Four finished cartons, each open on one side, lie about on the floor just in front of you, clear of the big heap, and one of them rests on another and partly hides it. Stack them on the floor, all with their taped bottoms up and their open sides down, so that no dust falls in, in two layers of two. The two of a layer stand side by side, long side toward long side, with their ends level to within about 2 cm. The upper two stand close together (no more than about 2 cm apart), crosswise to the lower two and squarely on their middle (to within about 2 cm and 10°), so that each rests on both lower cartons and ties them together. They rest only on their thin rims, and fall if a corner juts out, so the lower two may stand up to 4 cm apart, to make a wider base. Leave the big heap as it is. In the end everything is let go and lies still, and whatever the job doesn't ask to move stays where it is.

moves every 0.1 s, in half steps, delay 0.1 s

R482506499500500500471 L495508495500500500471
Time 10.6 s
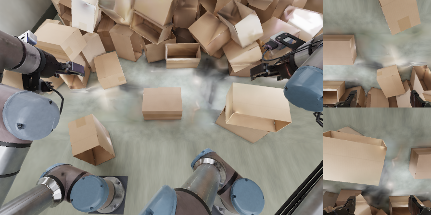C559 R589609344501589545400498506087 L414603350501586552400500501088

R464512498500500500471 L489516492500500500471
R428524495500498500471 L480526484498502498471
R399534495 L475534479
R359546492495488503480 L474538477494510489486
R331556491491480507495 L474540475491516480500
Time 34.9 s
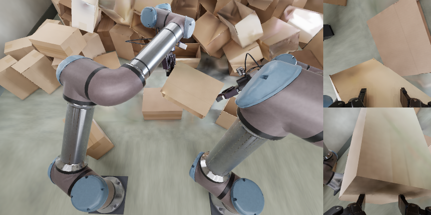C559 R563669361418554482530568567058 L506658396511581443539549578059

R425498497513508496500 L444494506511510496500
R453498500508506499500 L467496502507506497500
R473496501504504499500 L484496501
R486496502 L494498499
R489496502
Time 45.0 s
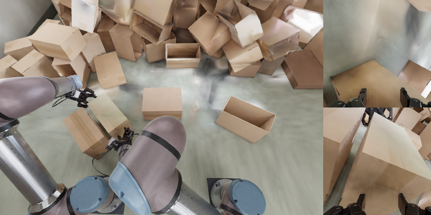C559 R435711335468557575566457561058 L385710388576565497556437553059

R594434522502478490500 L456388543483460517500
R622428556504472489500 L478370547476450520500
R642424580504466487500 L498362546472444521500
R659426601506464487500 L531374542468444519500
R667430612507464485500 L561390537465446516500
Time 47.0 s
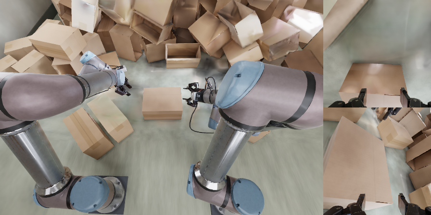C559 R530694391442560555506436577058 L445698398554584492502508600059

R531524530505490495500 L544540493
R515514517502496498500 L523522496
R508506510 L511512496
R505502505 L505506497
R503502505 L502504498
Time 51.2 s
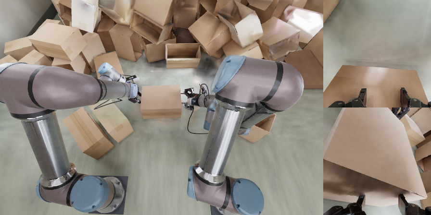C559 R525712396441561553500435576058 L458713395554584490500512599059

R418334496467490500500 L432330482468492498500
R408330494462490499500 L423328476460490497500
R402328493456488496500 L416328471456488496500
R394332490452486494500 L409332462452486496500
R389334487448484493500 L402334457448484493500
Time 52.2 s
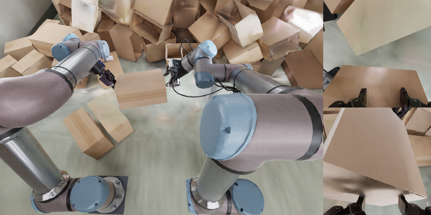C559 R496667395441580512486476596058 L430667384560571462488555583059

R355424456434466495500 L384420395438468483500
R353446448431466498500 L386444383436464481500
R352466442431464502500 L388462373437462479500
R352486431428466506500 L392482363437460475500
R351500425426468507500 L395496356438460473500
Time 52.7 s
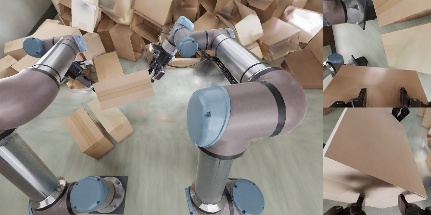C559 R476656389444579474469510595058 L413657368572551453481579558059

R352516417424472507500 L401512349440460471500
R355524414422476507500 L405522345440460469500
R358534408422480503500 L409532344443460468500
R360540405423482501500 L414538343443460466500
R370542406428486494500 L422540352447464464500
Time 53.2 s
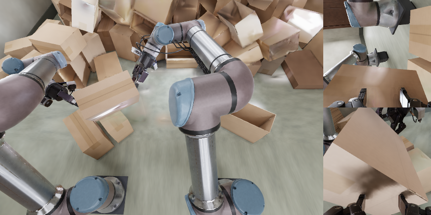C559 R454659378448559439456543579058 L397659345587525457485596526059

R380544408433488490500 L428542364449468465500
R400540420446490486500 L441538384459472468500
R415538430456490486500 L450536404466478474500
R436530446470492489500 L464528429475484481500
R452524459479494492500 L472522448484488487500
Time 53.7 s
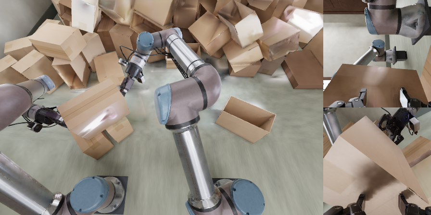C559 R438665366455539420455568558058 L387665325595500469500600500059

R468514472487496494500 L483514469489492492500
R479508480492498497500 L491508482495494495500
R486504487 L495504491
R492502490 L499502496
R493500493
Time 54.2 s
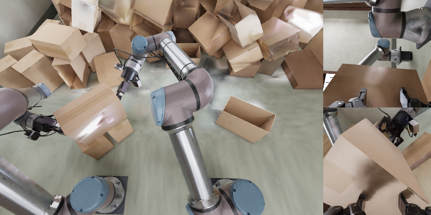C559 R434668363457535416456573553058 L384667320596494473504600495059

R493500493
R495500493
R495500493
R495500493
R495500493
R495500493
R495500493
R488506490 L495506495
R480512484498498500500 L488514490498498498500
R473522479496496497500 L483524483496496497500
R470530476495494495500 L480532476495494495500
R471532479495494495500 L483534481497494495500
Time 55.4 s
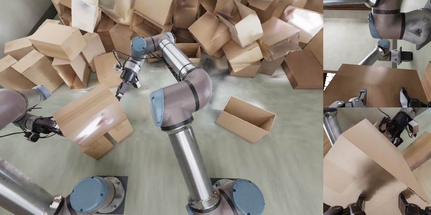C559 R432669362458534416456573552058 L383668318596493473505600494059

R477532482494494497500 L487534483496496497500
R484528485 L492528490
R488522488 L495522495
R492514490 L496516497
R493508493 L498510500
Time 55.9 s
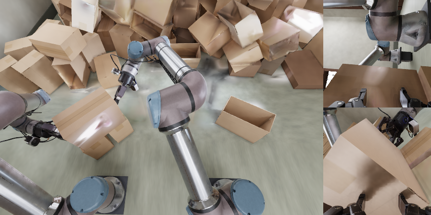C559 R430673360460533415456575550058 L381673316596491475507599492059

R495504493 L500506502
R495502493
R495500493
R495500493
R495500493
R495500493
R495498493
R495498493
R495498493
R495498493
R501498496 L496500497
R506498501 L491500492
R513498508 L480500486
R520500516 L469498480
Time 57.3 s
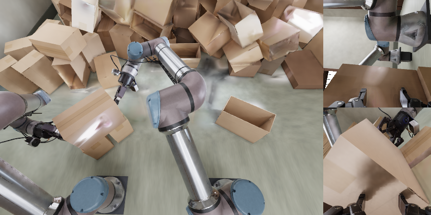C559 R429674360460533414456575549058 L381674315596491475507599492059

R523498520 L449482477500500502500
R525494521 L435468475499500506500
R529490519 L443438466496502524500
R535488518502502500500 L455412456495504540500
R546486516 L485388447492506559500
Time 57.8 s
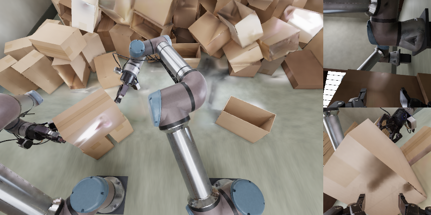C559 R433674363461533414456575549058 L374671312597494475504600491059

R554484514502504498500 L512376443489506573500
R570478506506506499500 L549364440488506583500
R583478500506508499500 L580356439487504587500
R601480493509510497500 L612354442487502585500
R612480485511512498500 L633356446488500581500
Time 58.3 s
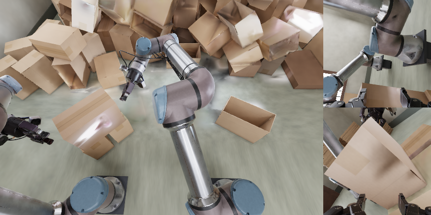C559 R441672364459534416457574551058 L377652304591528471467593486059

R628482478513514498500 L654364454487498575500
R637484471514514498500 L667374460488496567500
R650486465514516498500 L682388471489496561500
R659488459514516498500 L691398478490494555500
R670490455516518499500 L699414490492494547500
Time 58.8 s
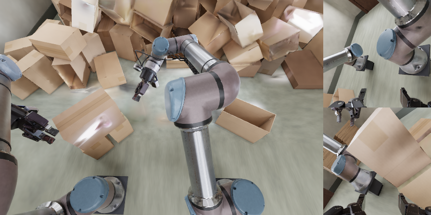C559 R461669362453540421462571559058 L400631298574558468434573480059

R677492450516518499500 L705424499492492543500
R682496448518518499500 L707440510494492535500
R686498447518520499500 L708452516494490532500
R690500446518520499500 L709466526496490526500
R692502444518520499500 L710476533494490523500
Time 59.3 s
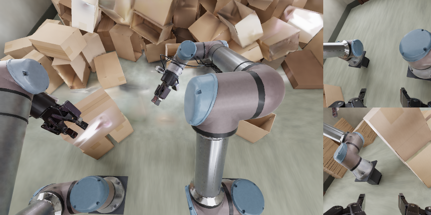C559 R487668355446547430469566568058 L431621300561573467420555474059

R699504443518522499500 L712488541493490519500
R703506442521522498500 L713498547493490515500
R705508442521522498500 L714510556494488511500
R707510443521524498500 L713520561492488509500
R709512445520524499500 L711532569493488507500
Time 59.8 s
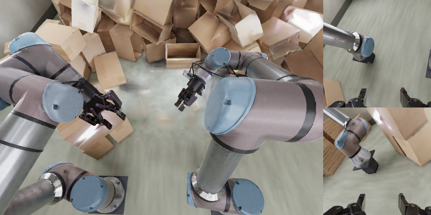C559 R518669348439554442478559578058 L462620307554578468417545468059

R709514445522524500500 L708542575493488505500
R710514447522524500500 L703552580492488501500
R708516449522524500500 L699560583492488499500
R708516451523526498500 L694568589492488497500
R707518453525526498500 L691572592493486495500
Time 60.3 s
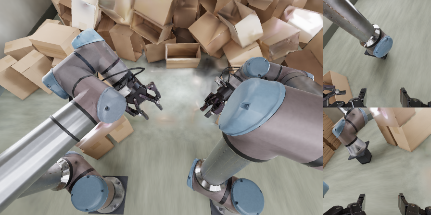C559 R549671340432560457488549586058 L493626319555578469418542461059

R705520457525528498500 L686580595491486492500
R704520458525528498500 L684582599492486490500
R702522460526530501500 L679588602492486486500
R702524462526530501500 L677592604491486484500
R699524466529532499500 L672598605491486482500
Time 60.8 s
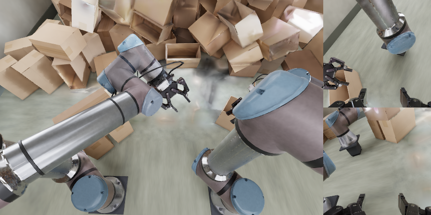C559 R581674335428565475502538593058 L521638334560574469423543453059

R699528468529532499500 L668602607489486480500
R697528474531534499500 L666606610490486478500
R695528475531534499500 L661610611488486474500
R693530479533538500500 L659612611489484470500
R690532482535540500500 L655616612487484467500
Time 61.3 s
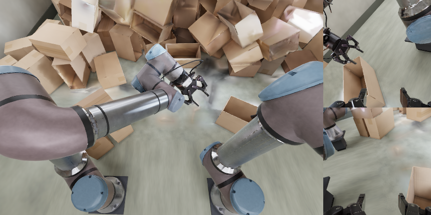C559 R610678331425567498519523595058 L547654350570565470432548445059

R687534486538546501500 L653618612486484463500
R685536490543548499500 L649622611485484459500
R667536495543550499500 L638618603487486459500
R652538500543548499500 L626612595486486461500
R617536506535538500500 L605596575491490470500
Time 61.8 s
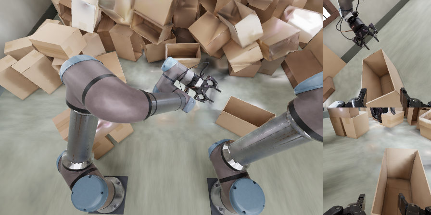C559 R638683329429564529541504591058 L570672367583548473447556436059

R585536511527530499500 L587582558494494479500
R553526509516518499500 L561556537496496487500
R529518507510512500500 L539536521497498491500
R514510502504506501500 L522518512
R506506501 L511508506
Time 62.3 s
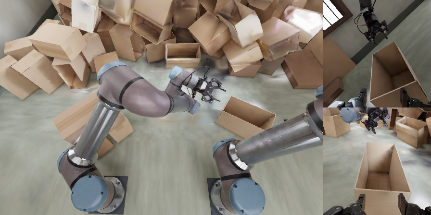C559 R651688330434559547554493584058 L582683375589538474455559432059

L506502503
hold
hold
hold
hold
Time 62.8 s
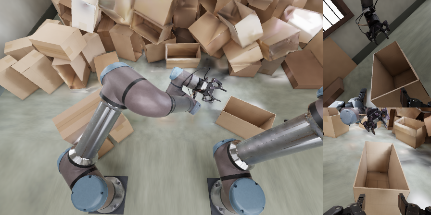C559 R651688331435559548555493583058 L583684376589537474456559432059

hold
R498516502 L500520500
R497534504 L502540498
R495566507 L505578497
R492594511 L509610495
R487616516 L514636492
R483628517 L518650489
R478622521 L520644487
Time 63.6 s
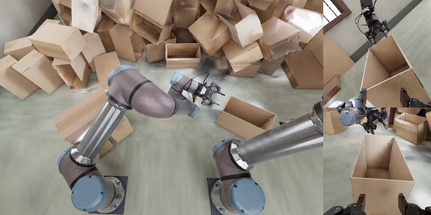C559 R650699332435559548555493583058 L584696375589537474456559432059

R476612522 L523632484
R474590522 L525608484
R474572522500498500500 L525586482
R475550518 L523560484
R477534516 L521542485
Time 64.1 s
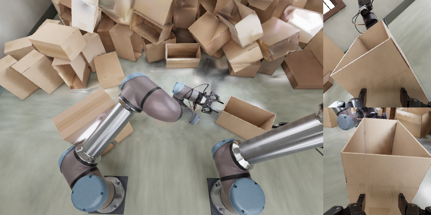C559 R647714335435559548555493583058 L588714373589537474456559432059

R481520513 L518526489
R486512510 L514516492
R491506507 L509508495
R493504505 L505504497
R493502503 L505504497
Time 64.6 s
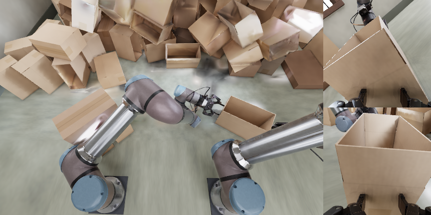C559 R645718336435559548554493584058 L590718372589537475456559432059

R493502503 L503504496
R493500503 L503504496
R493500503 L503504496
R493500503 L503504496
R493500503 L503504496
R493500503 L503504496
R493500503 L503504496
R493500503 L503504496
R493500503 L503504496
R491488505 L501490496500498502500
R488474508502498502500 L501476496
R484450520503494505500 L490446500501494504500
R479430529503490507500 L481418503503490507500
R473406552499480518500 L466382510496484513500
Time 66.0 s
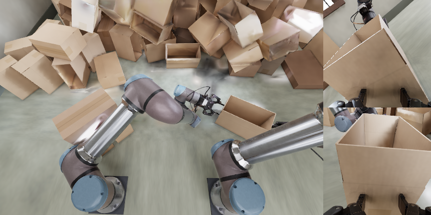C559 R645715337434558548554492584058 L590716372589538476457559432059

R463390571491474529500 L452356518488478522500
R456384588481468541500 L441344522475474528500
R451384597473464552500 L437338525464470534500
R448392601463462561500 L437346525453468534500
R446398600458462564500 L437352525447466535500
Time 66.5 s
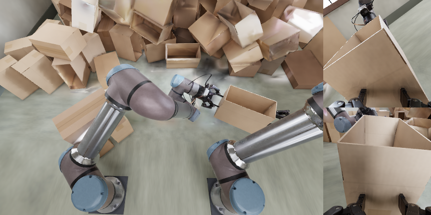C559 R641700348421550535543505590058 L583695376587546483459548422059

R449410593457466561500 L443370523448468531500
R451420585458468556500 L448384521451468526500
R457436570465474547500 L458408517458474521500
R464448557471480536500 L467428513467478517500
R473464538479486525500 L479452506478486510500
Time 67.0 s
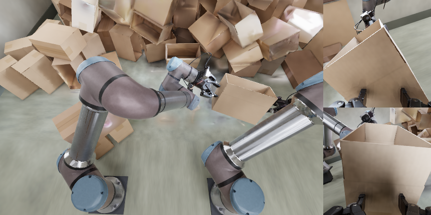C559 R635688361405528513522533592058 L574676380582555484468520407059

R482476523487492516500 L489470502487492506500
R488486512492496509500 L496482499493496503500
R491492507497498506500 L500490498
R491494505 L500494498
R491496503 L502496498
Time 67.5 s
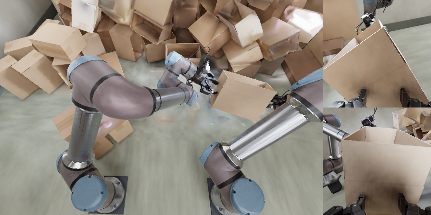C559 R633685364403521507516541590058 L572672381581557484472512405059

R493496503 L502498498
R493496503 L503498496
R493496503 L503498496
R493496503 L503498496
R493496503 L503498496
R493496503 L503498496
R488488512495494507500 L496486499493496503500
R482478523487492514500 L489472504487490506500
R470462544477486524500 L478450510476482508500
R459448558468482533500 L469430515468474511500
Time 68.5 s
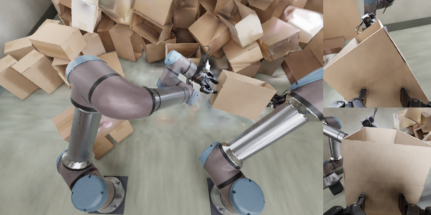C559 R632684366402519506514543589058 L571670381580557484474509404059

R446434576458476541500 L456410521457466513500
R436424588451474548500 L447396525451460514500
R424414596443472549500 L438386528445454513500
R417410603438470550500 L432382531441450510500
R408406606433472545500 L425382532440446506500
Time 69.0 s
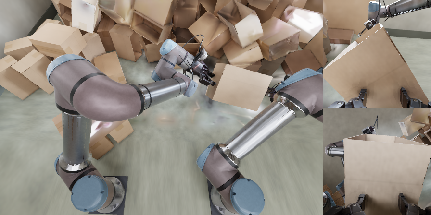C559 R625675377400498493493562578058 L564657385579559486492486401059

R400404606432472543500 L420384531438444503500
R392404605429474536500 L412388529440442498500
R385404602428474530500 L406392528440440496500
R377406598427474524500 L398398525443438490500
R372406595426476518500 L395402522443438488500
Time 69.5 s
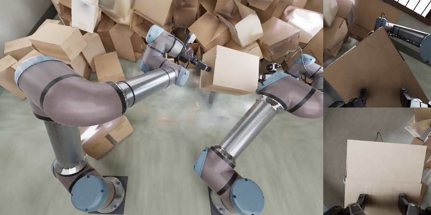C559 R611661392405473485469581550058 L552639390583556492521457412059

R364410590427476510500 L387408521446436482500
R359412587428478504500 L381412518449436479500
R350414579429478498500 L374420514452434475500
R345416576432478492500 L366424511454434474500
R336416569436480485500 L359430508456434472500
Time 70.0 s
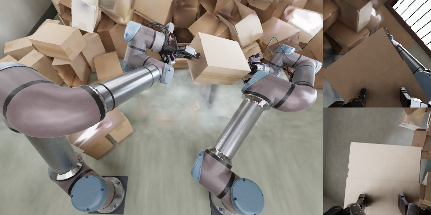C559 R592649406408463487461591512058 L535625394588548507541433438059

R329416561438480481500 L351434504458434470500
R322420554441480476500 L346442499461434469500
R319424548442480472500 L340446496463434467500
R314428541447480468500 L335454492465434466500
R311432534449482465500 L331460489465436466500
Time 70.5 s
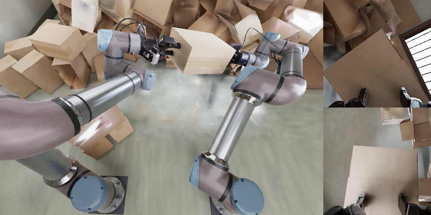C559 R567638415406468489471593478058 L512615395588537529545416470059

R309436525454482463500 L326466484467438466500
R306440521456484462500 L325472480469438466500
R305444515460484461500 L321478477471440467500
R304448508463484459500 L320482473471442469500
R301452502465484457500 L318488470471444469500
